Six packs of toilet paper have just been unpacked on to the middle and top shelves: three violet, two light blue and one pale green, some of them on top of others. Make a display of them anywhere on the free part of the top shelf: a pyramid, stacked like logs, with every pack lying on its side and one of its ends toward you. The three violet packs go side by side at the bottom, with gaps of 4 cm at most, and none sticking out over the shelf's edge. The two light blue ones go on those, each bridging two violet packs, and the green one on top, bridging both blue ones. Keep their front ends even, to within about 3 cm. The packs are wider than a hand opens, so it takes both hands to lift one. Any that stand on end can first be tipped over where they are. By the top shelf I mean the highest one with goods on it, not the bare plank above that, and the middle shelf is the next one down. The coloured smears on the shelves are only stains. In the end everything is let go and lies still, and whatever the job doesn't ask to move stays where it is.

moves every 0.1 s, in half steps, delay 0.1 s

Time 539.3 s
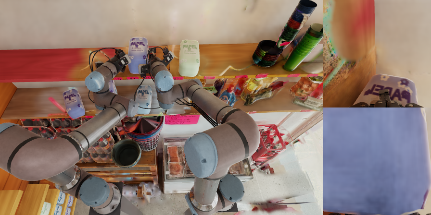C557 R476664448475529592500405530048 L446664448529529591500405530000

R491512514 L508510514
R493510512 L507510513
R491510511 L508508512
R493508510 L507508510
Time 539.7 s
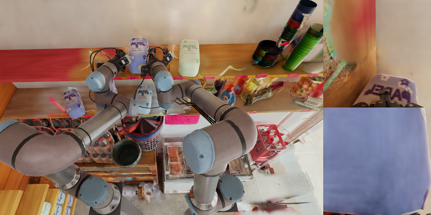C557 R476665451475529593500404529048 L445665450529528592499404530000

R491508508 L508506509
R493506507 L507506507
R493506507 L507504507
R491506505 L508504506
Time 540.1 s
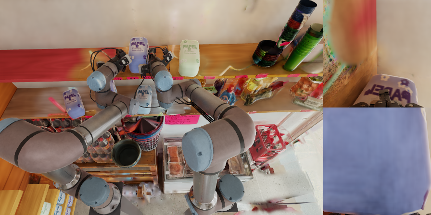C557 R476666452475529593500404529048 L445666451529528592499404529000

R493504504 L507502504
R491504503 L507502504
R491504503 L508504503
R491506503 L508504503
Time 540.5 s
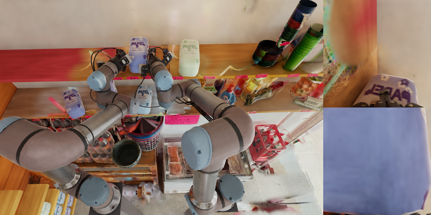C557 R476667453475528593500404529048 L445667452529528592499404529000

R491506503 L508504503
R491506503 L508504503
R491506503 L508504503
R491506503 L508504503
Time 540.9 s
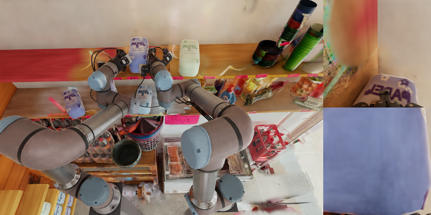C557 R476668454475528593500404529048 L445667453529528592499404529000

R491506503 L508504503
R493504501 L507502502
R492504500 L507502502
R493502498 L507502499
